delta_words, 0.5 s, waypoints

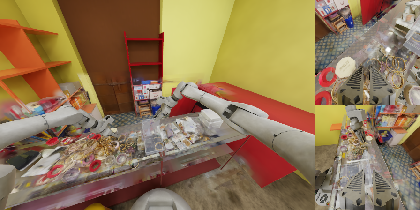R -25 496 551, -59 81 1, -6 -5 100, 31. L -347 624 488, 24 90 35, 83 0 -56, 21. Base. Camera 671, 0 54 84, 100 0 0

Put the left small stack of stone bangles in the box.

R right 0 tipaway 0 close 1 L right 9 down 27 away 10 tipaway 0 open 1 B500500500
